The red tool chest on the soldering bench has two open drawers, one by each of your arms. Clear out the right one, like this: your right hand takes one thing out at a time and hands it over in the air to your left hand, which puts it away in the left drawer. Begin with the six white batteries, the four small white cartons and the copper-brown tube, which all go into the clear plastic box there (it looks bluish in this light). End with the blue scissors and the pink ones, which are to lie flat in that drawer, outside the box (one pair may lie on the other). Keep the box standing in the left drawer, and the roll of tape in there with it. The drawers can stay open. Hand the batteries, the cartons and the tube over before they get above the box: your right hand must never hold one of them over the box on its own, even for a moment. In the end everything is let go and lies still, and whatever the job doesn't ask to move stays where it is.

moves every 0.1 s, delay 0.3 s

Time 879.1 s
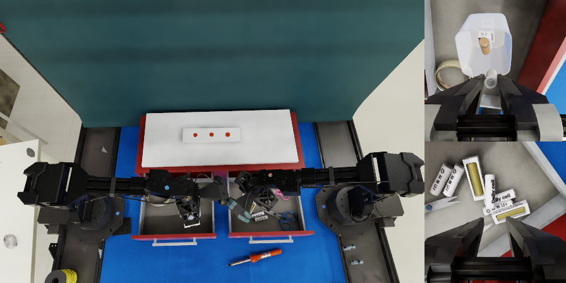C566 R537734300496600499427498568025 L479718288491600498522500402014

R508506498499500497500 L495503502
R506505498 L496503502
R504503499 L497502502
R502502499 L498501501
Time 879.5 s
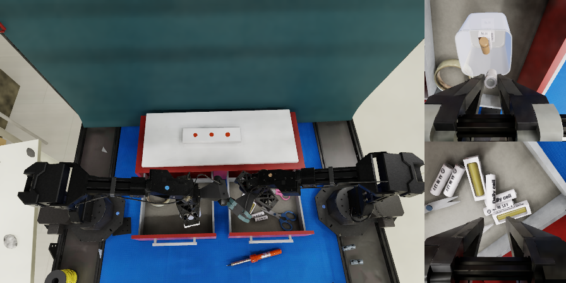C566 R537735300496600499427498568025 L479718288491600498522500403014

hold
hold
hold
hold
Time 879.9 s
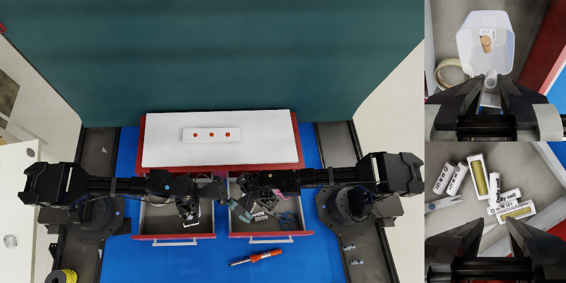C566 R538736299498600498427500568025 L478719288490599497523500403014

R500503500 L500502501
R500506501 L500505501500499499500
R500507501 L500506501
R499507501 L500507501500498500500
R499507501 L500508501
R500507501501500501500 L500508501
R500508501 L500509500
R499508501 L501509500
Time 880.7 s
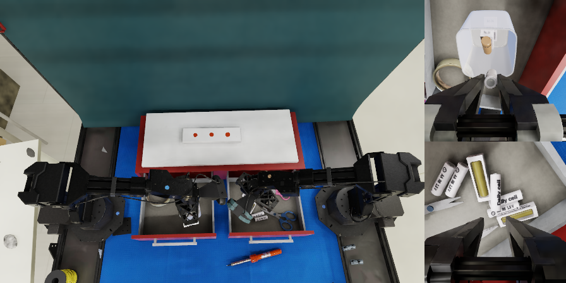C566 R538738299498600498426500568025 L477721289490599497524500403014

R500507501 L501508500
R500508501 L501508500
R500508500 L500509501
R500508500 L500508501
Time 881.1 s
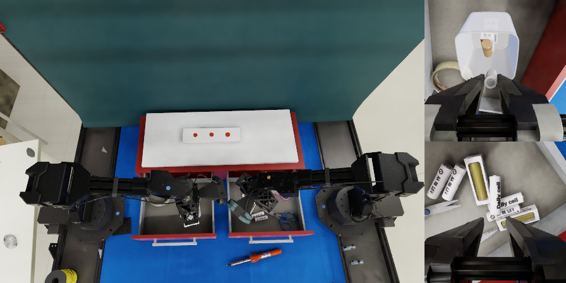C566 R539740299498600499426499568025 L477723289490599497525500403014

R499507500 L500509500
R499508500 L500509500
R500507500 L500508500
R500507500 L501508500
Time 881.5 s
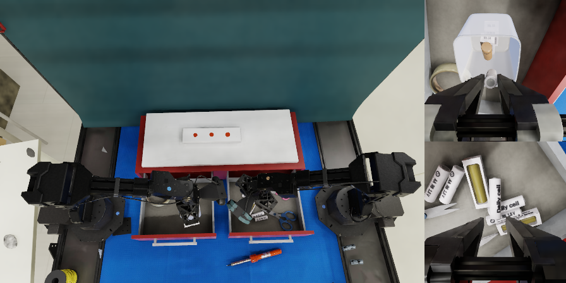C566 R539743300498600499426499568025 L477726289490599497525500403014

R500508500 L501509499
R499507500 L500508499
R499504500 L500508499
L501509500
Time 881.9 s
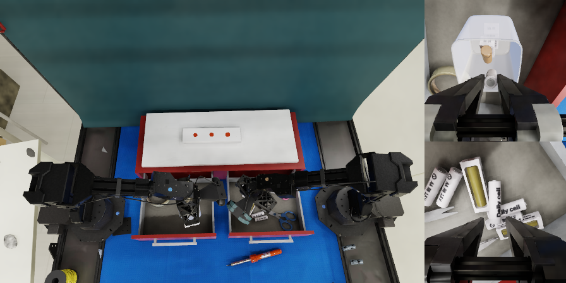C566 R538746300498600499426499568025 L477728289490599497525500403014

L501508499
L500508499
L500509499
L500508500
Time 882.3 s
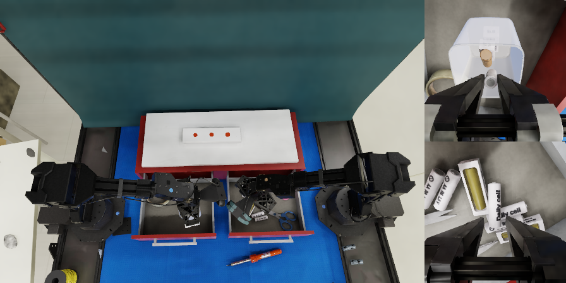C566 R538747300498600499426499568025 L477731289490599498525500403014

L500509500
L500509499
L500508499
L500505499
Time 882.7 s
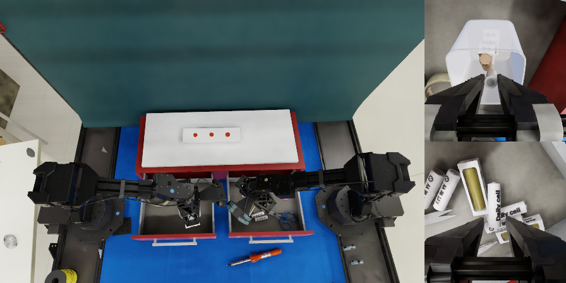C566 R538747300498600499426499568025 L477734289490599498525500403014

L500503499
hold
hold
hold
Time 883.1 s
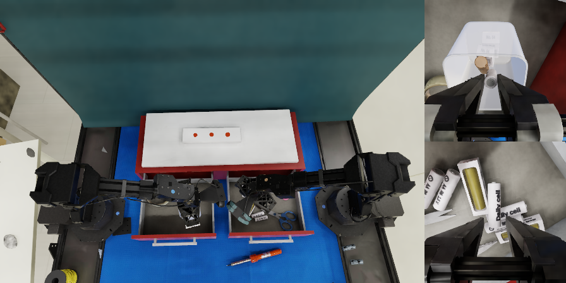C566 R538747300498600499426499568025 L477736289490599497525500403014

hold
R500500500500500500483 L500499500500500500514
R500500501500500500483 L500500500500500500506
R500500500500500500492
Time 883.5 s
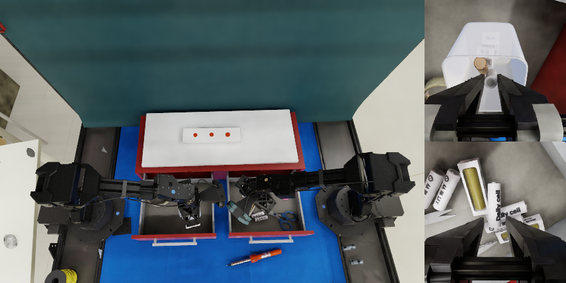C566 R538747300498600499426499568025 L477736289490599497525500403014

hold
hold
hold
R500500500500500500504
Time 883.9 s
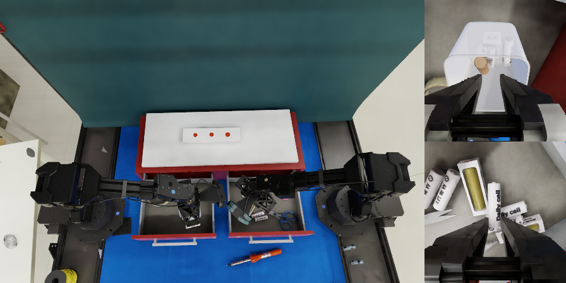C566 R538747300498600499426499568013 L477736289490599497525500403020

hold
hold
R500491500 L500490500
R500481500 L500481500
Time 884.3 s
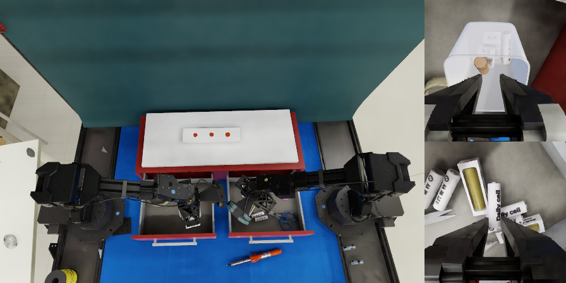C566 R538747300498600499426499568013 L477736289490599497525500403020

R496467499500503505500 L505465500500501495500
R488454498501507512500 L512452500500501489500
R484453496501511517500 L517454499500503483500
R483457494501512519500 L520461499500504479500
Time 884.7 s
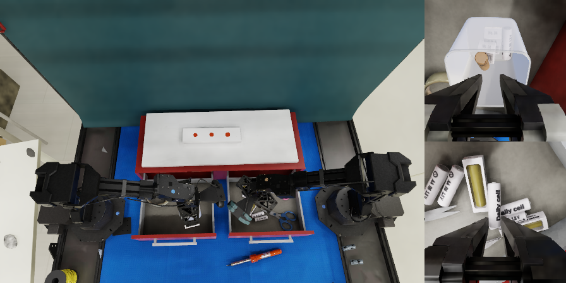C566 R540745300500600499427500568013 L476734289488599497525500403020

R483463492500512520500 L523467498500505477500
R486468492499512519500 L522470498501504477500
R486469493497512520500 L520474498501504477500
R486470493497512520500 L520474497501505477500
